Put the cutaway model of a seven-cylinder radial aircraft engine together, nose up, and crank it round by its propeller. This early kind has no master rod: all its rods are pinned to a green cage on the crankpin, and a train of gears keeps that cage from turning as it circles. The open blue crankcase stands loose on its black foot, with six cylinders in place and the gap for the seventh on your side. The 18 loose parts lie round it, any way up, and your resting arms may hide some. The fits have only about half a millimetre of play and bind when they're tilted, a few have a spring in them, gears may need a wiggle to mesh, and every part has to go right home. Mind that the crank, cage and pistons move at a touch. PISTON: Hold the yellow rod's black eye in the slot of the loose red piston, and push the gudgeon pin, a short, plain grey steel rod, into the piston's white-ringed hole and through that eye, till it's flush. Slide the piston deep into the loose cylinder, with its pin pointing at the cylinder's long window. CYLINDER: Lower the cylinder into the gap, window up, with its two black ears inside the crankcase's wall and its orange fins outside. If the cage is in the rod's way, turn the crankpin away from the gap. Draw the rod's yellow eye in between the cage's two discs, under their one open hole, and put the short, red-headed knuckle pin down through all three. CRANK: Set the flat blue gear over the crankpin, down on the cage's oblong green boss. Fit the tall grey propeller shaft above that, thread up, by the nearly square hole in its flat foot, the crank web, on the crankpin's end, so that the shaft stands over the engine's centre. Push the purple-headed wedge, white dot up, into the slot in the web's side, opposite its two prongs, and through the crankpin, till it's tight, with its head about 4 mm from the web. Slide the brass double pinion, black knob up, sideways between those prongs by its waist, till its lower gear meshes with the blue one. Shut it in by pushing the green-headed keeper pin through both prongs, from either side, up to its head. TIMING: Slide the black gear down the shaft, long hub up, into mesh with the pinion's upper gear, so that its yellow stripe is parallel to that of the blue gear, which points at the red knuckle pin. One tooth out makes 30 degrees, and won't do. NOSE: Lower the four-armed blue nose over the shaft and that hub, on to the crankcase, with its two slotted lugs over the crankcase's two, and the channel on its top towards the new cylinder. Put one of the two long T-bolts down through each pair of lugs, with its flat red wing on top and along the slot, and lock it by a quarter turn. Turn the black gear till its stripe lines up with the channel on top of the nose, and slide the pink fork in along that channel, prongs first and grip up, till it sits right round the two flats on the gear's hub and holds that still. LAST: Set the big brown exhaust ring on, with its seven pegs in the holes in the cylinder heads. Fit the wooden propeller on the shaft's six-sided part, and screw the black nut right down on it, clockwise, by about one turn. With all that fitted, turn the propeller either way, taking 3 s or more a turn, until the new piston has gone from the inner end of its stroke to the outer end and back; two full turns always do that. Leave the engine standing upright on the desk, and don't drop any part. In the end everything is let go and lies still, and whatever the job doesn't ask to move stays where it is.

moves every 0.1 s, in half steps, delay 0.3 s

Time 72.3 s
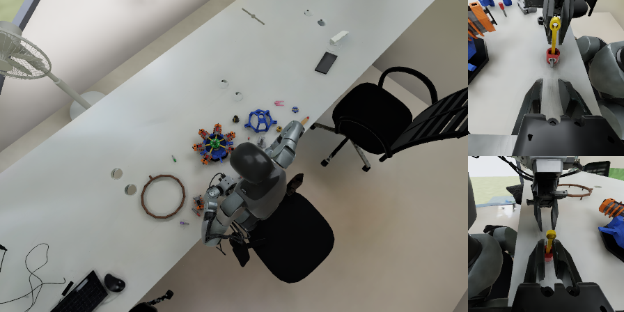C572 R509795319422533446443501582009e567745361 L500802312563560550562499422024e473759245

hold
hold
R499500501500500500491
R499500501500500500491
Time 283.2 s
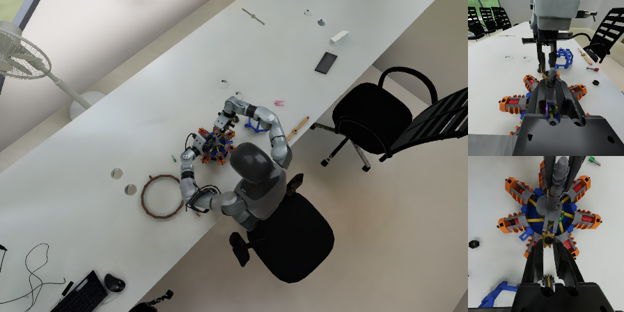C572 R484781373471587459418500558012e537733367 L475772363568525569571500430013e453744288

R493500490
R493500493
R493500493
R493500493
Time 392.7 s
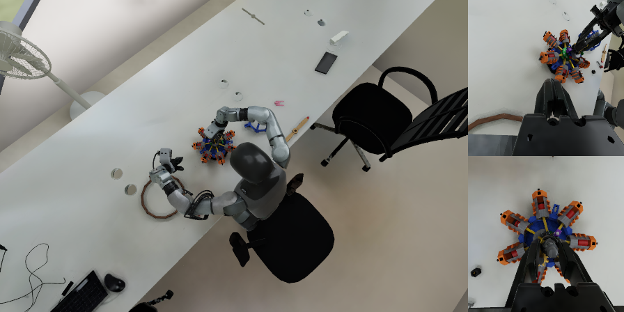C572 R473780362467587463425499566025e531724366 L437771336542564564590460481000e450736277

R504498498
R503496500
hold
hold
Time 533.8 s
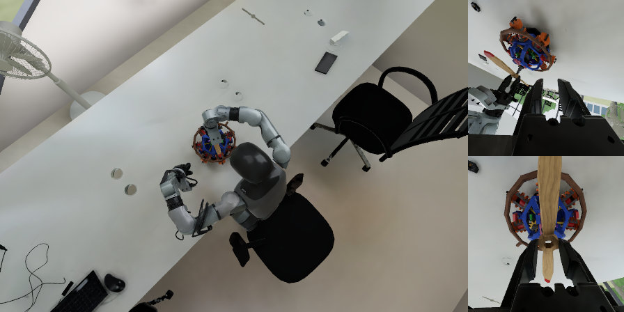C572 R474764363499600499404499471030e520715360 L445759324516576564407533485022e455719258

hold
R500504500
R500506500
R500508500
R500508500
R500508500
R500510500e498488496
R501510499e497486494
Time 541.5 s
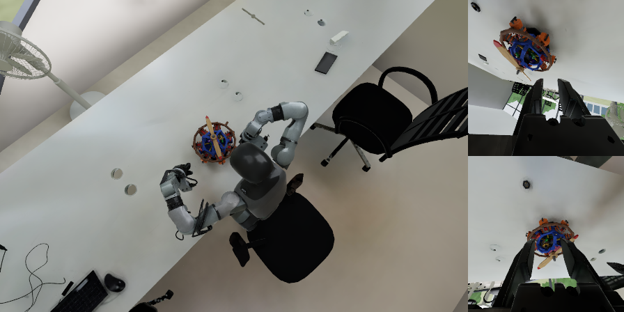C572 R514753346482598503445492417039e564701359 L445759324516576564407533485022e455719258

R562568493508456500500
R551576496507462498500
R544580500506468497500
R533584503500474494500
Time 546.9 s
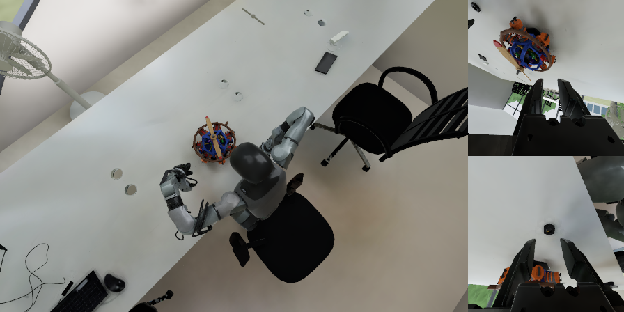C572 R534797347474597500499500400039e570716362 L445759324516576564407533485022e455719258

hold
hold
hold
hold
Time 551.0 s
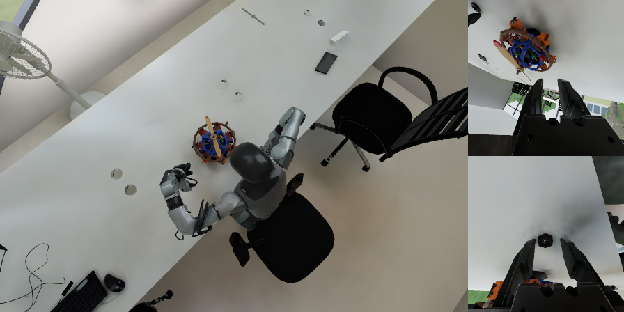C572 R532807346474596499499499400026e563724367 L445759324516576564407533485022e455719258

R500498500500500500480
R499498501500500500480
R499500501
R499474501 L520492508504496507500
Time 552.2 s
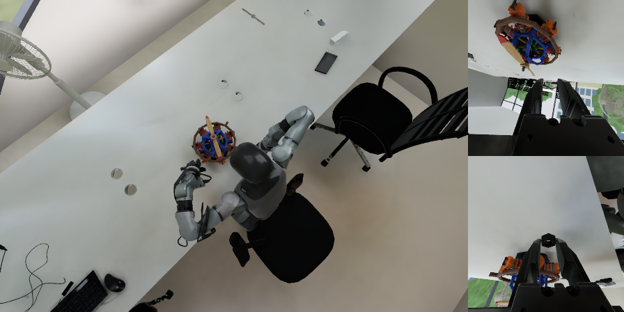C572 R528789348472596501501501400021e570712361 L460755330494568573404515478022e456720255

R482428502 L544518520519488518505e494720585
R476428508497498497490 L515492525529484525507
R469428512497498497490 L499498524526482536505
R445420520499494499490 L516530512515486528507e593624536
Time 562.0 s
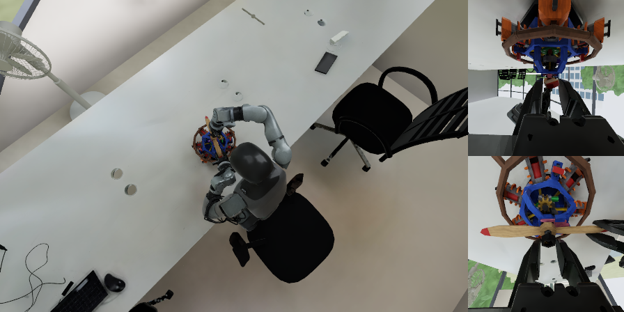C572 R474765363476597490532498405021e525705359 L481773343472550582406500467022e471770274

R501506501
R500500500500500500490
hold
hold
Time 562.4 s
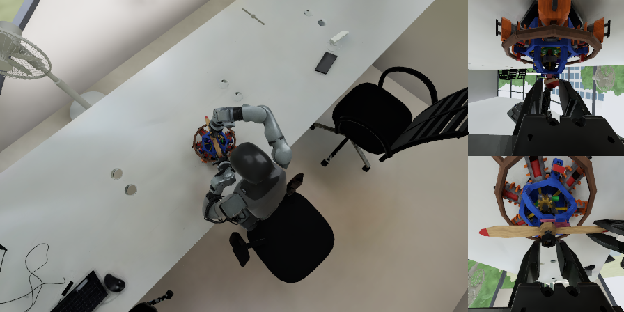C572 R473766363475596490532498405021e524704358 L480773343472550582406500467022e471770274

hold
R500502500501516499490
R501502501501530499490
R503502500503542497490
R503502500503546497490
R503502500501548499490
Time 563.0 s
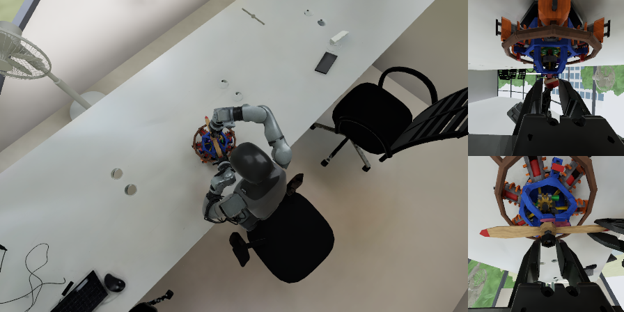C572 R473766363474596492525499403021e524704358 L480773343472550582406500467022e471770274

R501502499499548499490
R501502499499548499490
R501502499499548499490
R501502499499548499490
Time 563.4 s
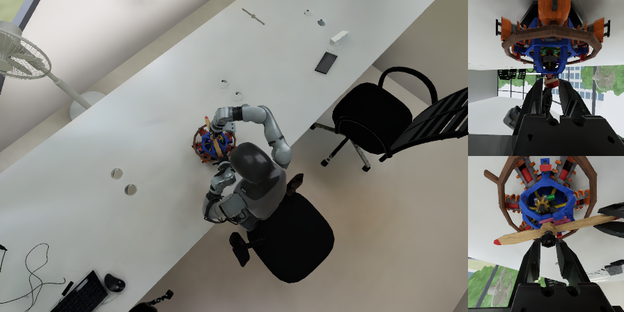C572 R474766363474596501498500400021e524704358 L480773343472550582406500467022e471770274

R501502499497548500490
R501504499497548500490
R501504499499548501490
R501504499499548501490
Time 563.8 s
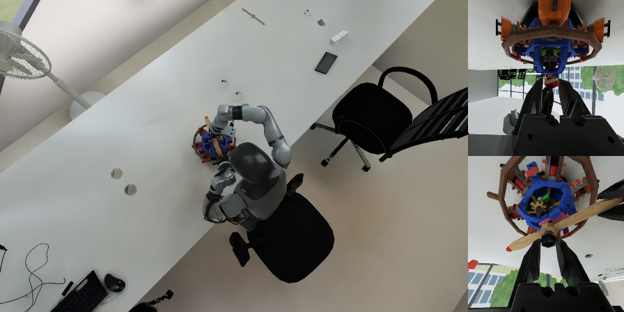C572 R474766363475597508470501405021e524705358 L480773343472550582406500467022e471770274

R501504499497548500490e504508507
R501504499497548500490e502510507
R501502499497548500490
R501502499500548500490
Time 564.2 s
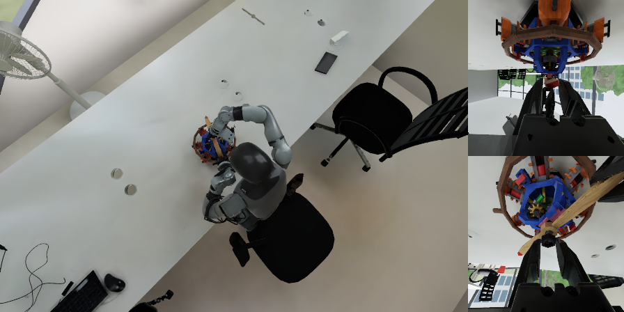C572 R474766363478596515445501416021e525704359 L481773343472550582406500467022e471770274

R501500499499548501490
R501500499499548501490
R501500499500548500490
R500500500500548500490
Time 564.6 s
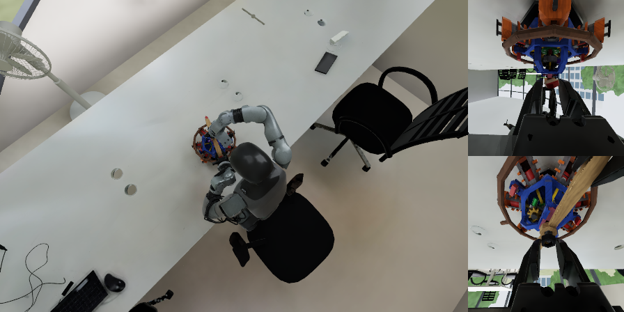C572 R474766363482596521424500435021e524705359 L481773343472550582405500467022e471770274

R500498500500548500490e489510497
R500498500499548501490e489510497
R499496499499548501490
R499496499499548501490
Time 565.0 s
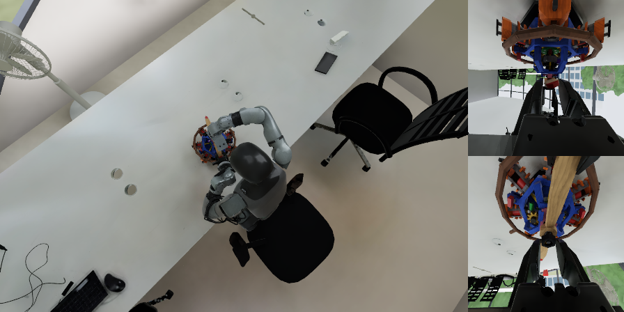C572 R474767363489596525409500458021e523706358 L481773343472550582405500467022e471770274

R499496499499548501490
R499496499499548501490
R499496499497548503490
R499496499499548504490
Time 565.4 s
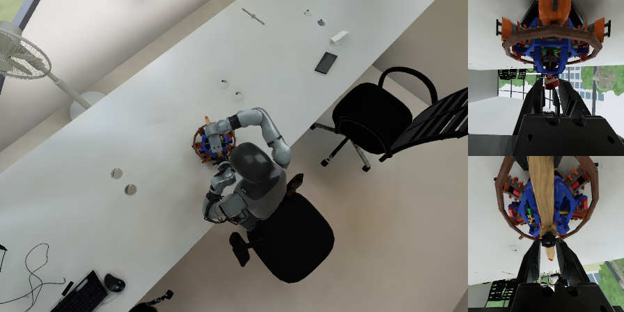C572 R474767363496596527401500485021e520707357 L481773343472550582405500467022e471770274

R497496500499548504490
R497496500499532501514
R497496500499516501510
R497496500499504501508
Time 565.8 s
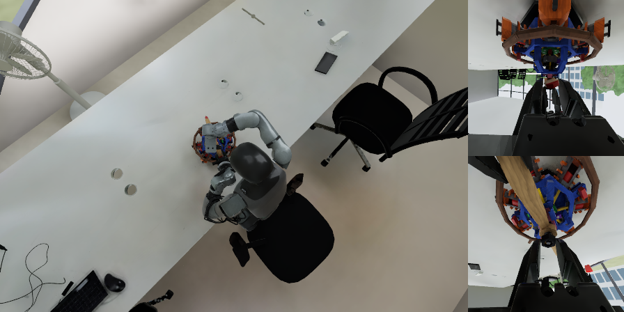C572 R474767363503596527401499513021e517708355 L481773343472550582405500467022e471770274

R499496499
R497498497
R496496499
R497498500501500501508
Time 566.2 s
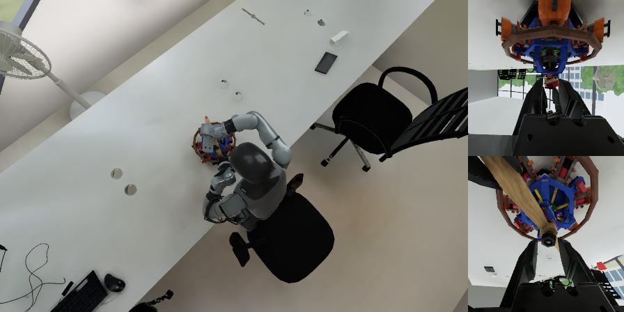C572 R474767363505596526402499520030e516708354 L480773343472551582406500467022e471770274

R497498500501500501508
R499498499500500500505
hold
hold
hold
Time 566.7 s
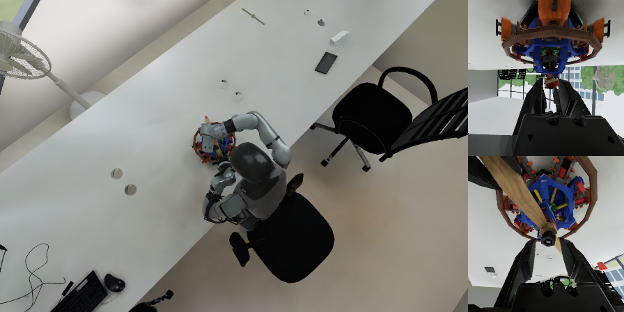C572 R474766363504596526402499520038e516708354 L480773343472551582406500467022e471770274

R499498501500484500500
R500498500500468500500
R500498500501456499500
R500500500503452500500
R500500500503450500500
R501500501501450499500
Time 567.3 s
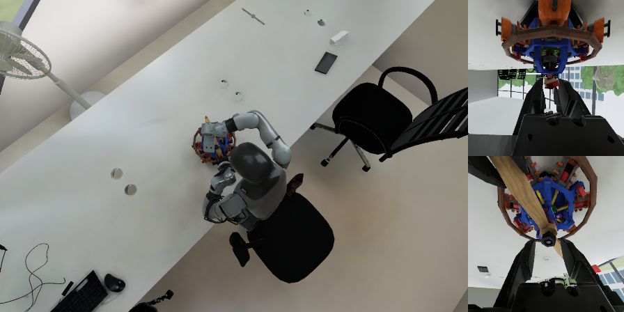C572 R474766363501597525400499507038e518708355 L480773343472551582406500467022e471770274

R501502499503450497500
R501502499503452497500
R503504500501452499500
R503504500501452499500
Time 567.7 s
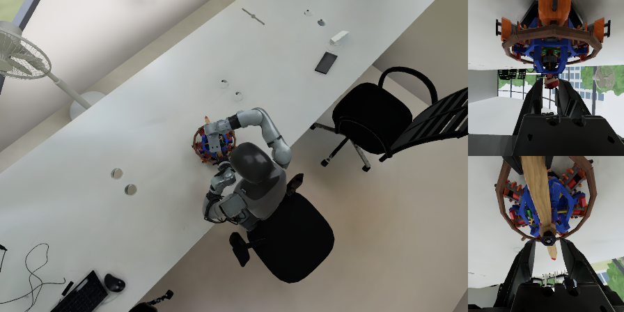C572 R474766363494597525402499479038e521706357 L481773343472551582406500467022e471770274

R503504500500452497500
R504506498500452497500
R504504501500452497500
R506504503500452497500
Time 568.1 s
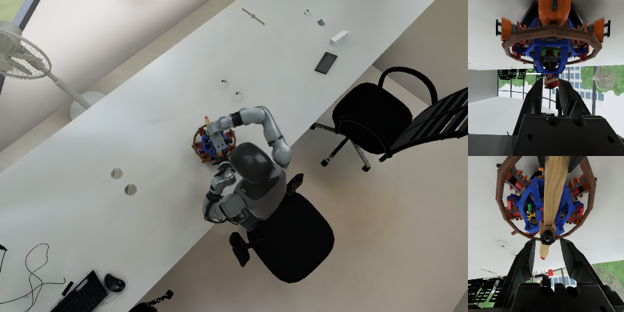C572 R473766363487596523412499452038e524706359 L481773343472551582406500467022e471770274

R504504501500452497500
R504504501500454497500
R503504500500454497500
R504504501500454497500
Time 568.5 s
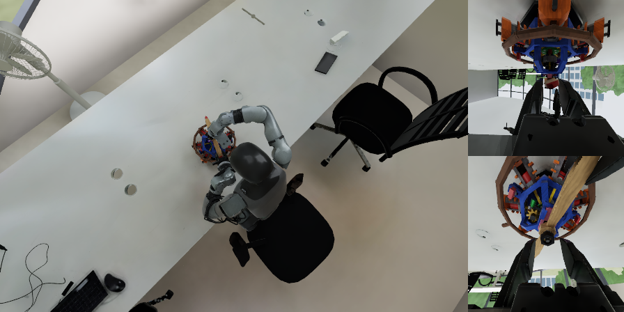C572 R473766363481596519429500429038e525706360 L481773343472551582406500467022e471770274

R504504501500454497500e502516507
R504504501500452497500e499516507
R501502499499452499500
R501500501501452499500
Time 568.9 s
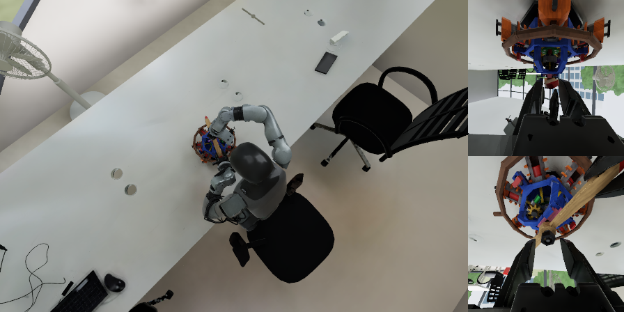C572 R474766363477597513451500413038e525707360 L481773343472551582406500467022e471770274

R504502501501454499500
R506502503501454499500
R503502503501454499500
R506504503503452497500
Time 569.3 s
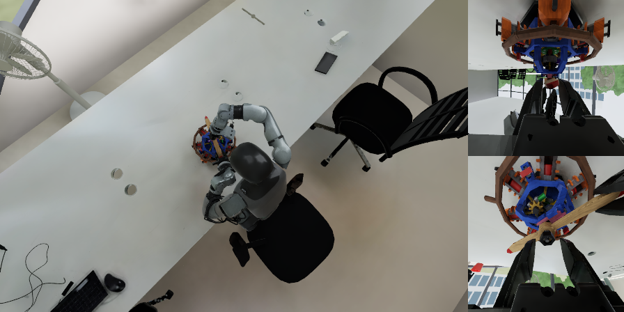C572 R473766362474597505478499402038e524709360 L481773343472550582406500467022e471770274

R504504504503452497500
R503504503501452499500
R500502506501454501500
R500502506501454501500
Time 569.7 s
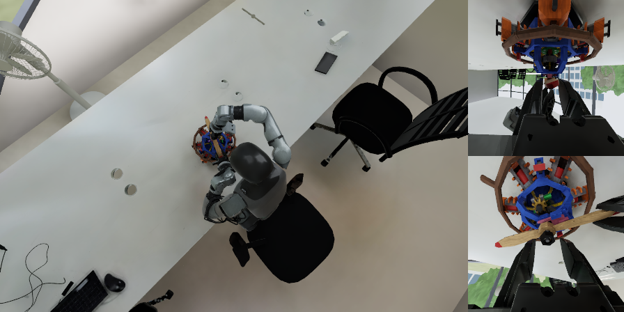C572 R474766362474597496505498400038e524709360 L481773343472551582406500467022e471770274

R500502506501468501500
R502500504503484500500
hold
hold
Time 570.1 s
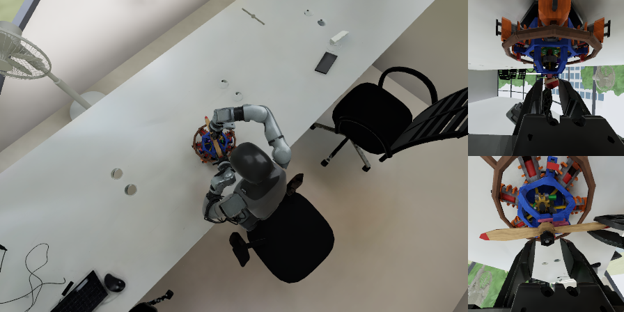C572 R473766362475596489530497405038e525708361 L481773343472551582406500467022e471770274

hold
hold
hold
hold
hold
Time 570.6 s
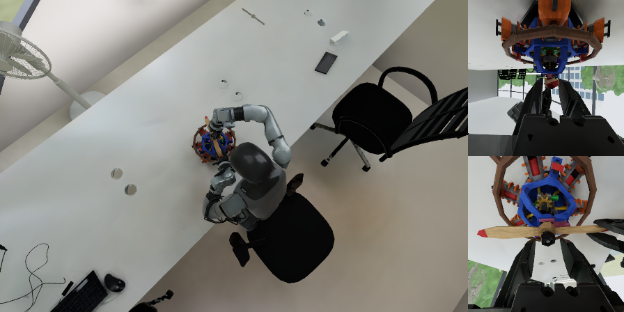C572 R473766362475596489531498405038e525708361 L481773343472551582406500467022e471770274

hold
R501502501501490499500
R503502503504480498500
R502502504504484498462
R501502501503492500462
R500502500501498499476
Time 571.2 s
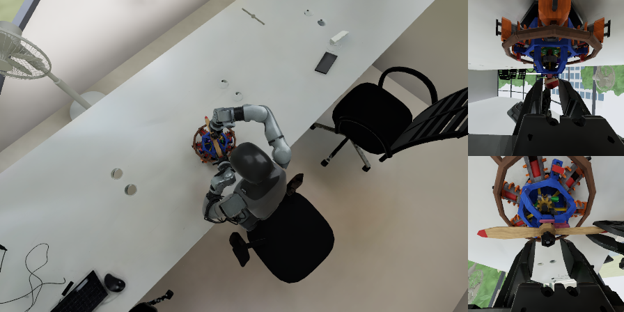C572 R474766363476597489536498407038e525708361 L481773343472551582406500467022e471770274

R499502501501498499479
R499502501501500499479
R499502501500500500479
hold
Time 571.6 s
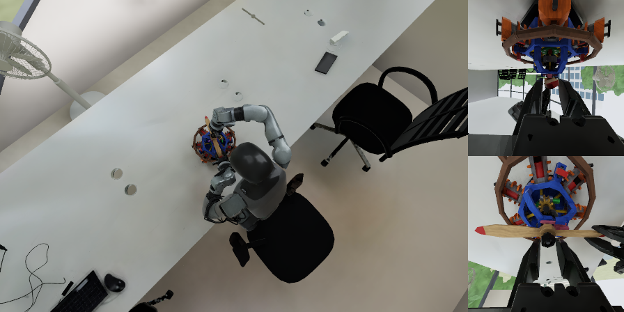C572 R474766363477597489540499408022e525708361 L481773343472550582406500467022e471770274

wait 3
R500502500500516500490
R500504500500532500490
R500504500500544500490
R500504500499546501490
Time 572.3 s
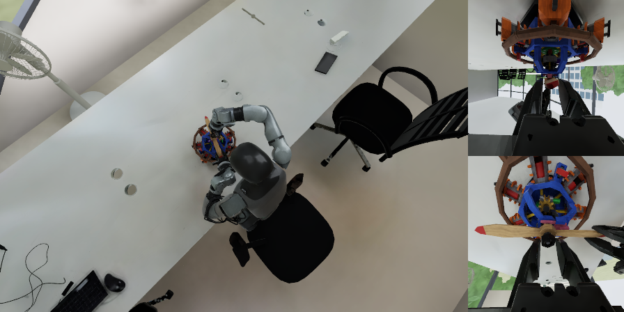C572 R474766363477597489538499408022e525708360 L480773343472550582406500467022e471770274

R501504501500548500490
R501504501500548500490
R501504501500548500490
R501504501499548501490
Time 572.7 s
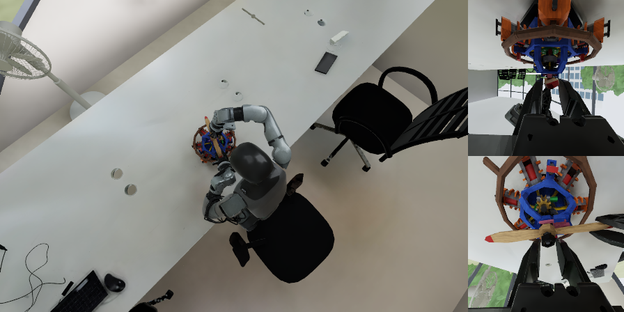C572 R474766363475597496513499401022e524709360 L480773343472550582406500467022e471770274

R501504501500548500490
R501504501500548500490
R501504501499550501490
R501504501499550501490
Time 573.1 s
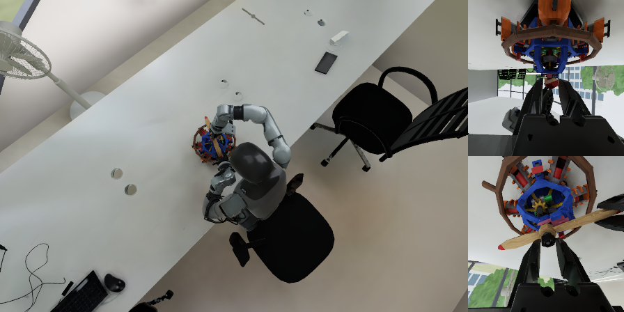C572 R474766362475597504486500401022e524710361 L480773343472550582406500467022e471770274

R500504503499550501490
R500504503499550501490
R502504504499552501490
R502504504499552501490
